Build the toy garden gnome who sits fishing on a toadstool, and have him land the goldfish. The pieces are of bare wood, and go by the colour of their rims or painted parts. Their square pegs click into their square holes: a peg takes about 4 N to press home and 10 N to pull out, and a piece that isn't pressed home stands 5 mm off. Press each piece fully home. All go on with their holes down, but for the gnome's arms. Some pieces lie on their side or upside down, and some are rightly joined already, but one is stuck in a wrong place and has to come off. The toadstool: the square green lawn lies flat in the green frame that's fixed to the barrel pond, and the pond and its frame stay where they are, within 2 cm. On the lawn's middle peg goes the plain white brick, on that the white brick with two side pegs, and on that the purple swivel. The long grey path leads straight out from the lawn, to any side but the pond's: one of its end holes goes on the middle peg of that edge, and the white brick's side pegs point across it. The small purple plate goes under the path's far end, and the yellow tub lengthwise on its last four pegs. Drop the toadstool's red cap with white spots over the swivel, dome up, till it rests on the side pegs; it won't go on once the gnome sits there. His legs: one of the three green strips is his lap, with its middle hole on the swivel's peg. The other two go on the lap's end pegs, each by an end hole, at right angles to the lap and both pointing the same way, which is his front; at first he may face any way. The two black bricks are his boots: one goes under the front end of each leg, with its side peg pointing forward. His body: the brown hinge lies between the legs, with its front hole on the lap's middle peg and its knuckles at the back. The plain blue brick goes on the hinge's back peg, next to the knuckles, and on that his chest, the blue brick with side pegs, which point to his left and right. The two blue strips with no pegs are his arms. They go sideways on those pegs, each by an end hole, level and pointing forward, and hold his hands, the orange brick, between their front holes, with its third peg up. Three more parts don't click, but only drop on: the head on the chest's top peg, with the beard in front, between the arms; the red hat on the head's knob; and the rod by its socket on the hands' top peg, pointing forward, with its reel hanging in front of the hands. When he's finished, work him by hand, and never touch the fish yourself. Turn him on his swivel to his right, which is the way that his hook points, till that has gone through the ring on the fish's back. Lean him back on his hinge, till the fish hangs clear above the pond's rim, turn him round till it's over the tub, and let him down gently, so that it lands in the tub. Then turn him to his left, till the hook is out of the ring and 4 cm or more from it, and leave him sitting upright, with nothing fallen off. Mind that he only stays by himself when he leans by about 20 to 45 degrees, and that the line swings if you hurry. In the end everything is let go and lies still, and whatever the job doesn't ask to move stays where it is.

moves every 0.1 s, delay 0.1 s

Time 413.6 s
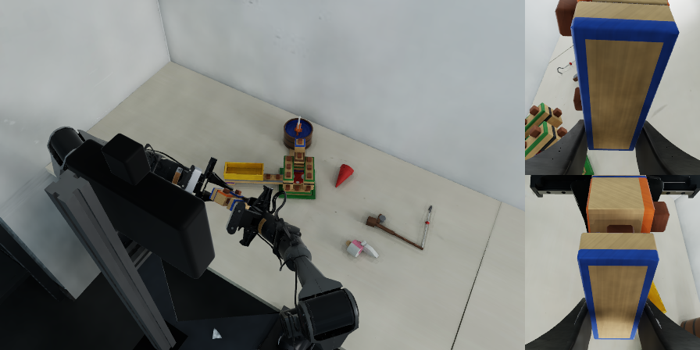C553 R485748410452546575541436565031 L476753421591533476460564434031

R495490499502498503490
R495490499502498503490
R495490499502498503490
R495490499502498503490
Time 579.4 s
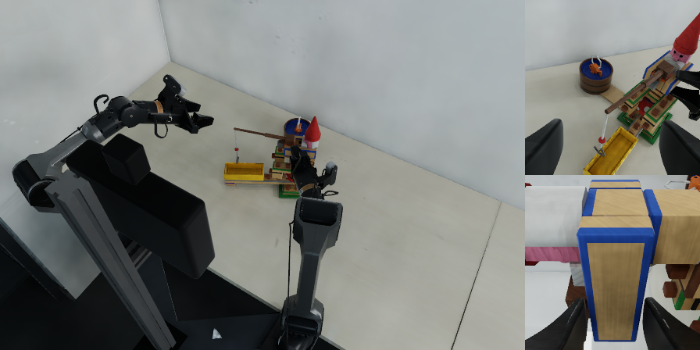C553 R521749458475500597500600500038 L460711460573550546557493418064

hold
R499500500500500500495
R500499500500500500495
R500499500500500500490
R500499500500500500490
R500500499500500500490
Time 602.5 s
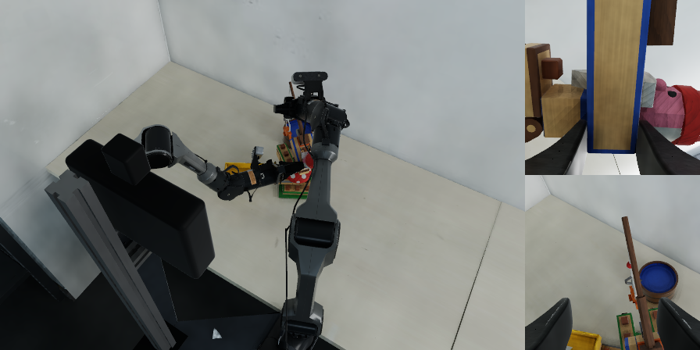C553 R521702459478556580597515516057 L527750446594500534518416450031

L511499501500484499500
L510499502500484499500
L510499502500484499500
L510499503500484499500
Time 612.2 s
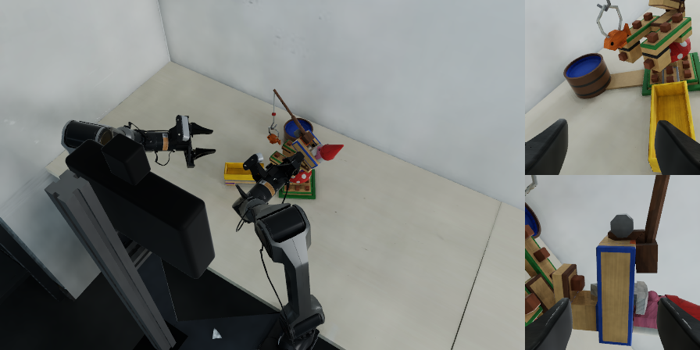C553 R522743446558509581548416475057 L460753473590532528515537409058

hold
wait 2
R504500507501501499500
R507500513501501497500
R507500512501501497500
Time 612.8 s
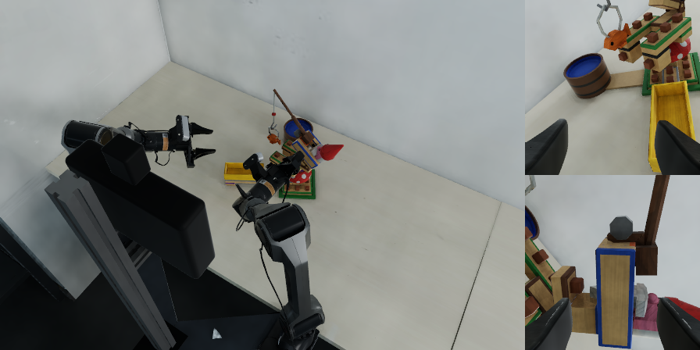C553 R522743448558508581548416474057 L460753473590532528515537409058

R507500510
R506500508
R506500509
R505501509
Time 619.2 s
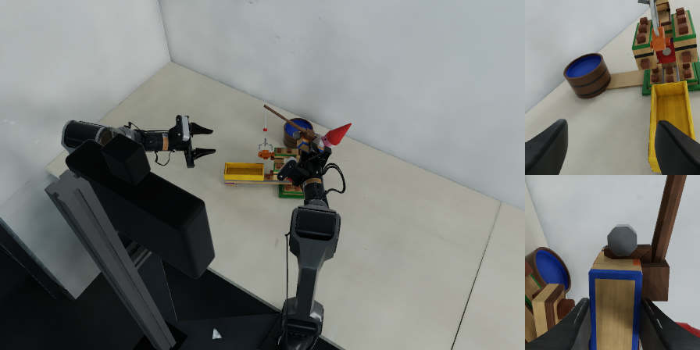C553 R532743457498506600552415506032 L460753473590532528515537409058

R494502500500500491500
R494503500499500491500
R493503500499500490500
R493503499499501490500
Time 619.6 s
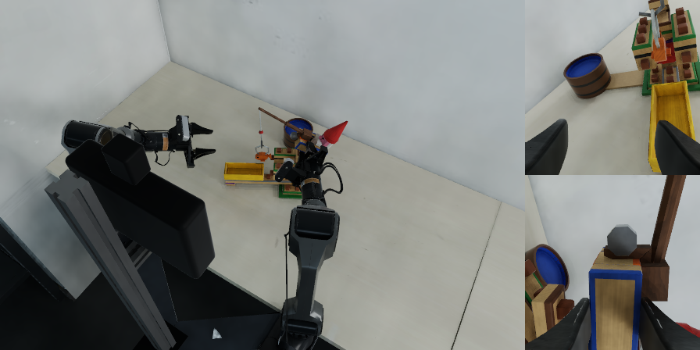C553 R531744458498506600545411506032 L460753473590532528515537409058

R493503499499501489500
R493504499499501489500
R493504499500500489500
R493504499500500489500
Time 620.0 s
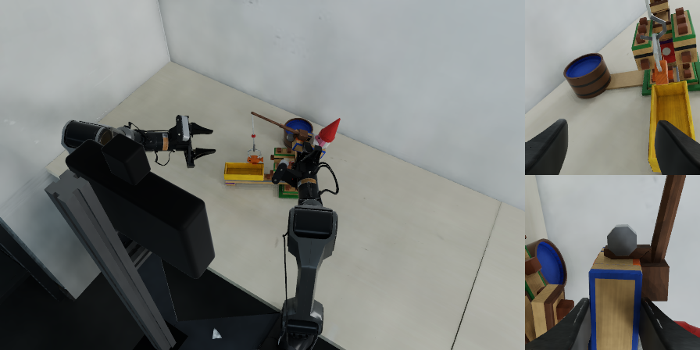C553 R529744458499507600535407507032 L460753473590532528515537409058

R493504499500501489500
R493504498499501490500
R494504498499501490500
R493504498500500490500
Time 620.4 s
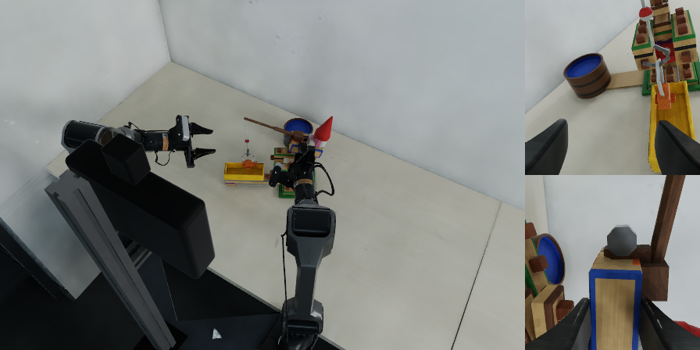C553 R526745458499507600524403507032 L460753473590532528515537409058

R493504498500500490500
R493504498500501489500
R494504498500501490500
R495504498500501490500
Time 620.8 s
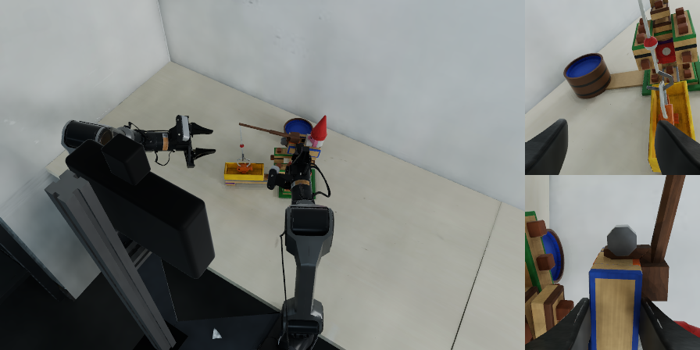C553 R525747458500507600513401507032 L460753473590532528515537409058

R495504498500500492500
R495503498500500493500
R496503499500500494500
R496502499500501494500
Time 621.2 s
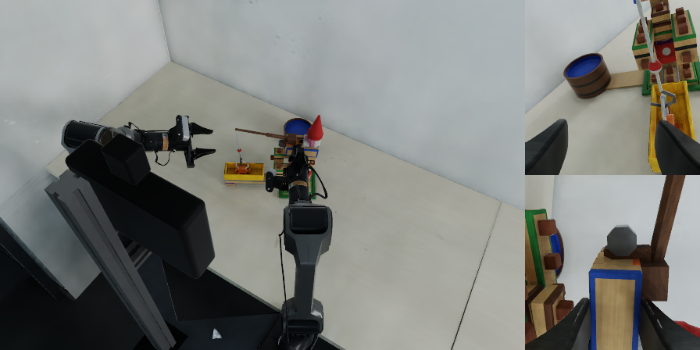C553 R523748458500507600505400507032 L460753473590532528515538409058

R497502498500501496500
R498501498500501497500
R498501498
R498500498
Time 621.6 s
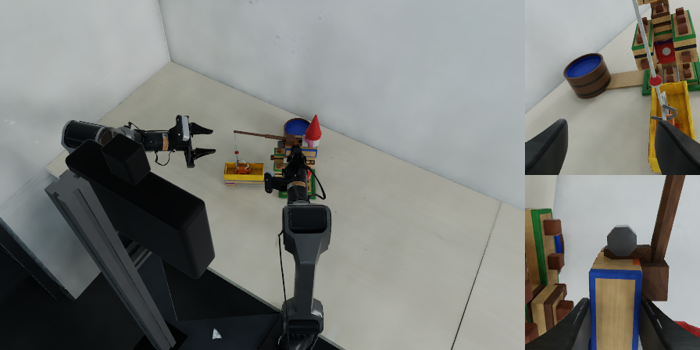C553 R523748458501507600501400507031 L460753473590532528515538409058

R499500498
hold
hold
hold
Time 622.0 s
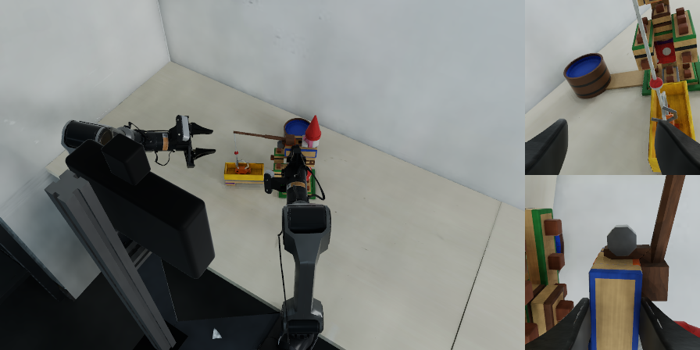C553 R523748458501507600500400507031 L460753473590532528515538409058

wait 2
R501499499500498500500
R502500499500497500500
R502500499500495500500
R503499499500493500500
R503499499500491500500
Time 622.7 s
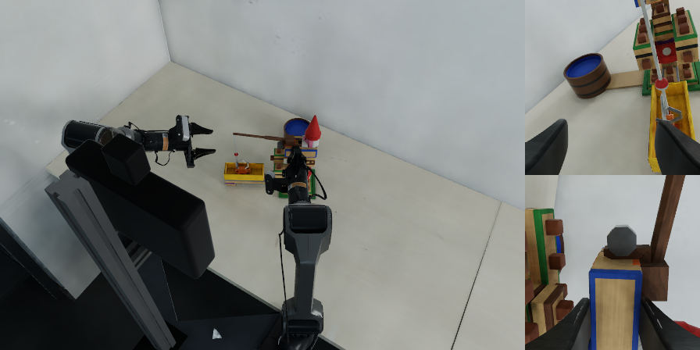C553 R523748458498507600499400507031 L460753473590532528515538409058

R503499499500488500500
R504499499500487500500
R504499499500485500500
R504499499500484500500
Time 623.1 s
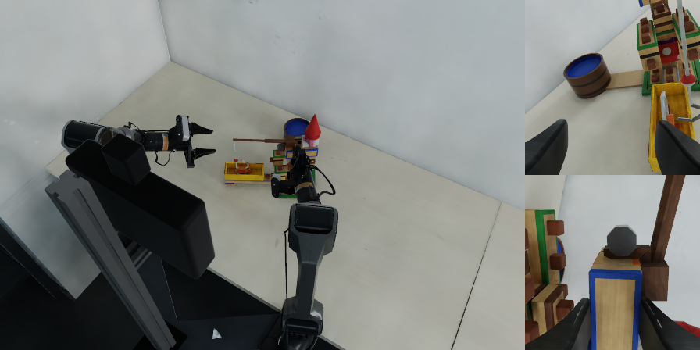C553 R523748457485507599498400507031 L460753473590532528515538409058

R504500500500484500500
R504500500500484500500
R504499500500486500500
R504499500499487500500
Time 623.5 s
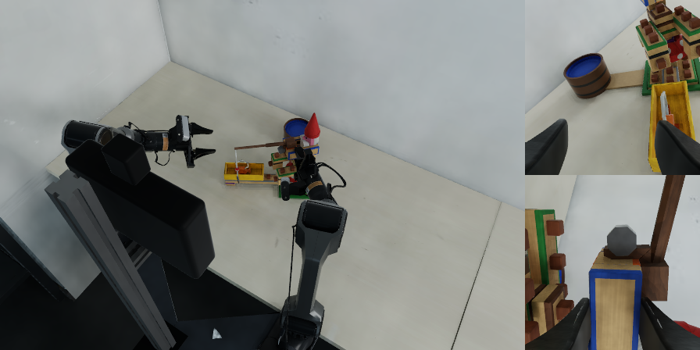C553 R525748457469507595497400507031 L460753473590532528515538409058

R503499500499490500500
R503500500500492500500
R503500501500495501500
R502499501500496501500
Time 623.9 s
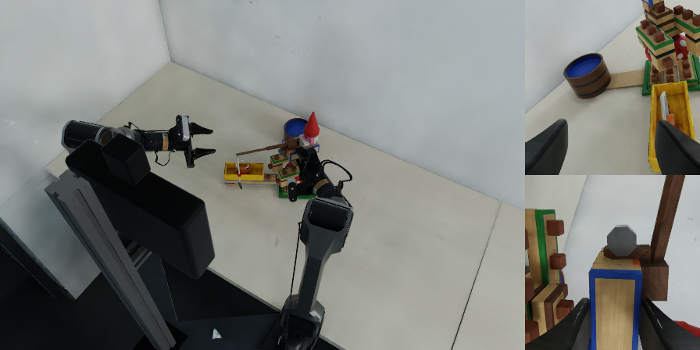C553 R525748456459508591496400507031 L460753473590532528515538409058

R502499501
R502500501
R502499501
R501499501
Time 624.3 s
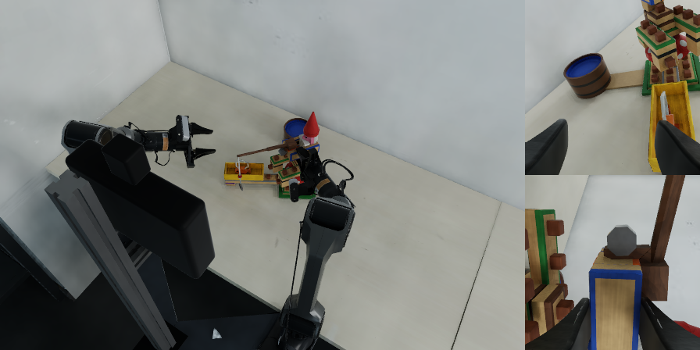C553 R525748456457508590496400507031 L460753473590532528515538409058

hold
hold
hold
hold
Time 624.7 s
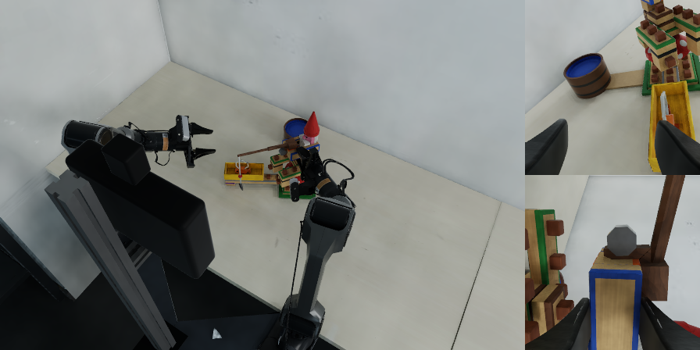C553 R526748456456508590497400507031 L460753473590532528515538409058

hold
R501500501500500500519
R501500500500500500519
R501500500500500499512
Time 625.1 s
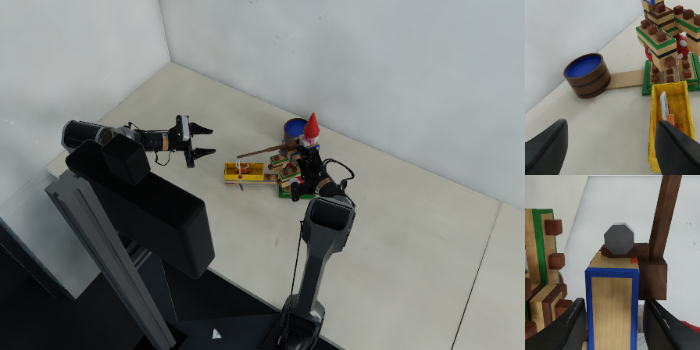C553 R526748457456507589497400507043 L460753473590532528515538409058

R500502500
R500503500
R500502500
R500502500
R505501490
R509500481
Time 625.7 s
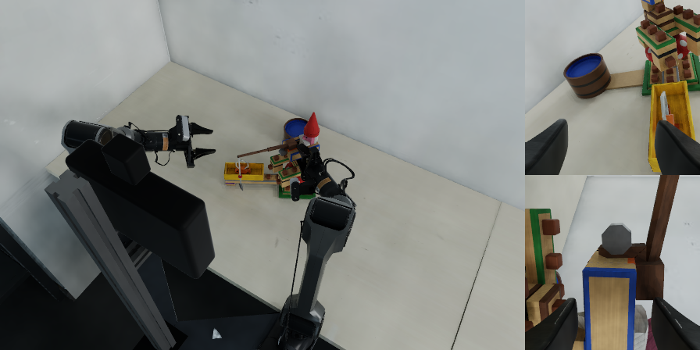C553 R526748456456507589497400506049 L460753473590532528515538409058

R515499469498501501500
R517495463497502503500
R513494468497502503500
R509490470495502509508
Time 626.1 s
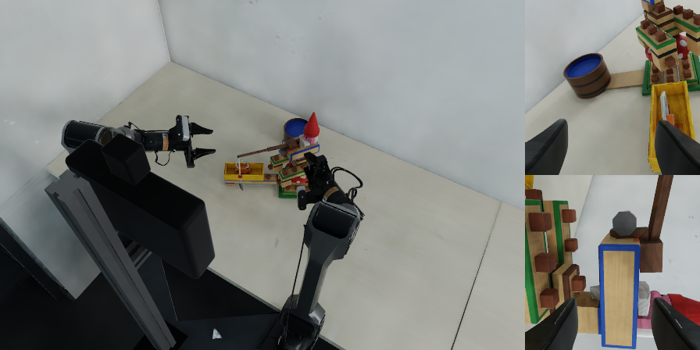C553 R531748448458510590497401510049 L460753473590532528515538409058

R505485470492503515508
R505484470490505519505
R505487472489507519500
R505491474488508519500
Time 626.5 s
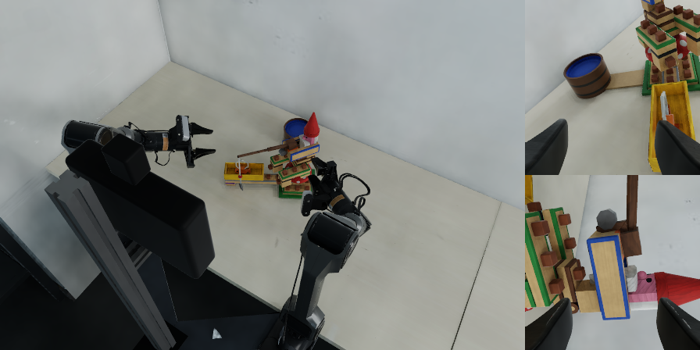C553 R534744438461512591512402518057 L460753473590532528515538409058

R506494476487509519500
R506496477487510519500
R506497477487511518500
R506498477488512518500
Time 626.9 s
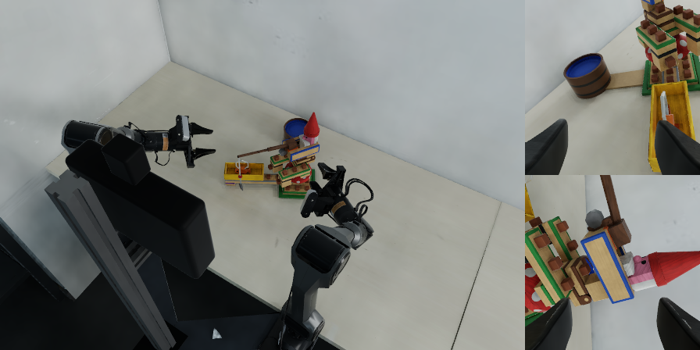C553 R536741431467517593534410528057 L460753473590532528515538409058

R506499478489512518500
R506500478490513519500
R506500479490513519500
R505501485493509513500
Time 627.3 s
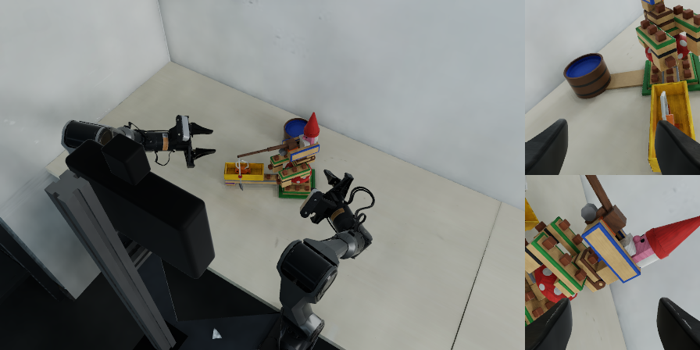C553 R538740424475522594554422532057 L460753473590532528515538409058

R505501487494509512500
R504501488495509511500
R504501487495509511500
R503502491496507508500
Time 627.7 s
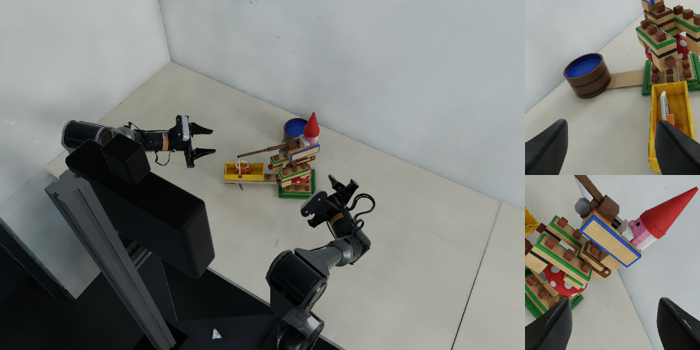C553 R539739420481525595567433531057 L460753473590532528515538409058

R503502491497506507500
R503502491497507507500
R503502490497507508500
R503502490497508508500
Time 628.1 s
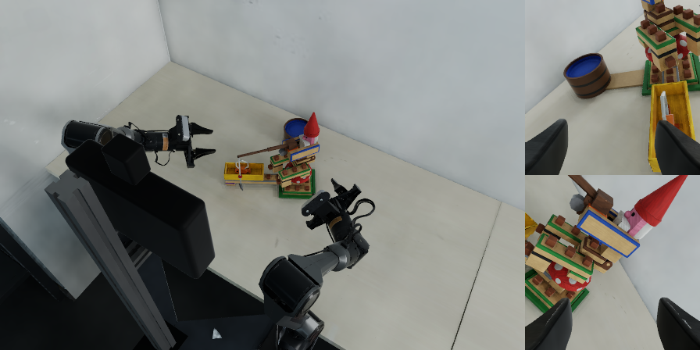C553 R540739417485526595574439528057 L460753473590532528515538409058

R503502492497506506500
R502502495498504504500
R502502497499503502500
R501502497
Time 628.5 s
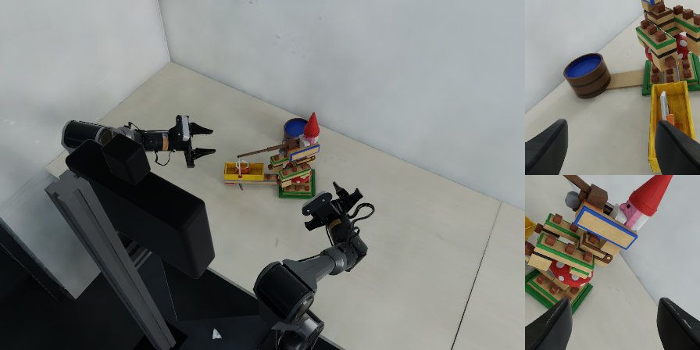C553 R541740415488528595579445526057 L460753473590532528515538409058

R501502498
R501501498
hold
hold
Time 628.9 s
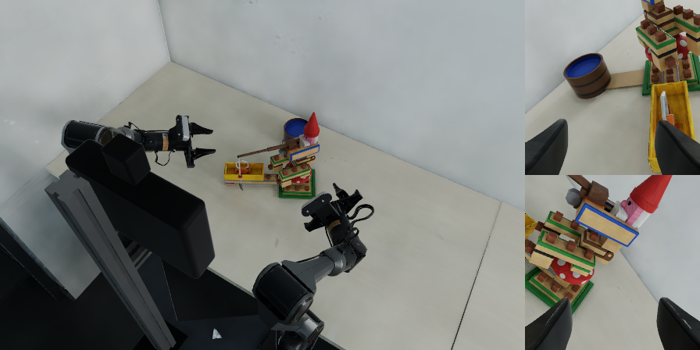C553 R541740415489529595579445526057 L460753473590532528515538409058

hold
hold
hold
hold
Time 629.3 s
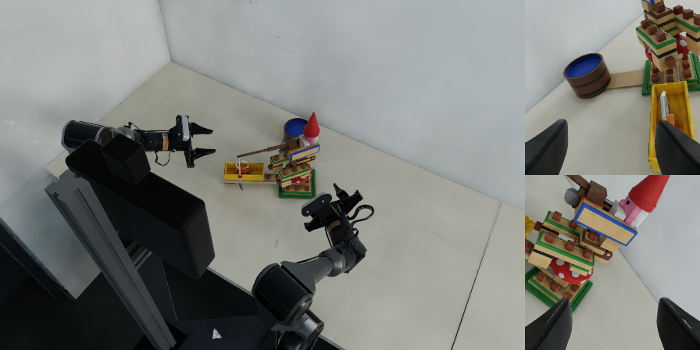C553 R541740415490528595580445525057 L460753473590532528515538409058

hold
hold
hold
hold
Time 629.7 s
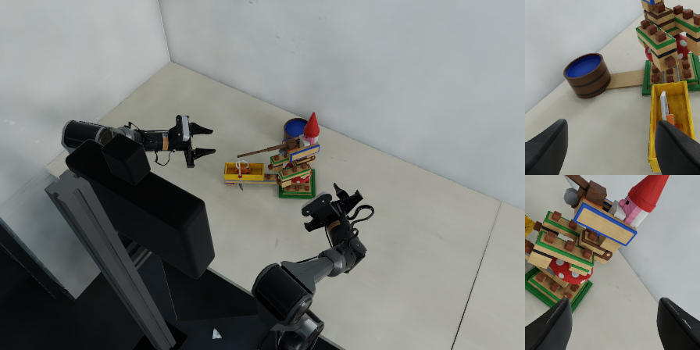C553 R541740415490528595580445525057 L460753473590532528515538409058

hold
hold
hold
hold
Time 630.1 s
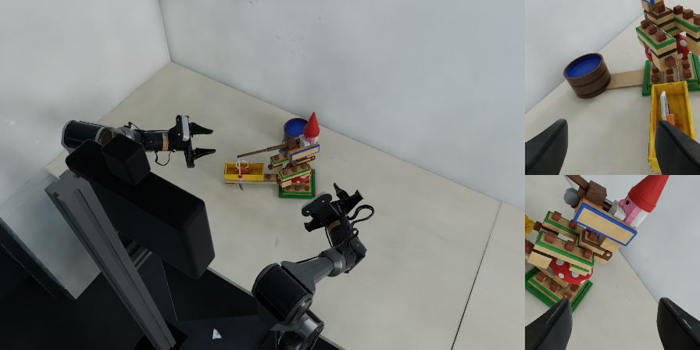C553 R541740415490528595580445525057 L460753473590532528515538409058

hold
hold
hold
hold
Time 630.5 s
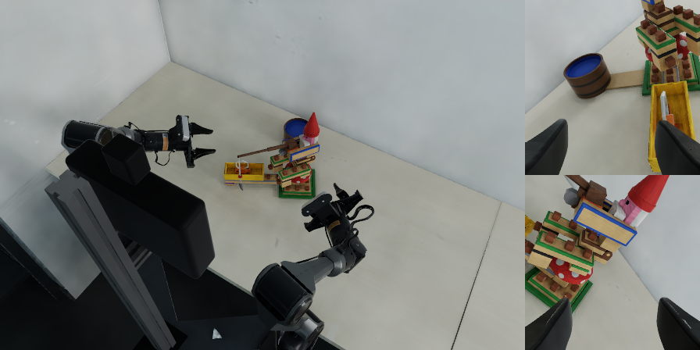C553 R541740415490528595580445525057 L460753473590532528515538409058

done
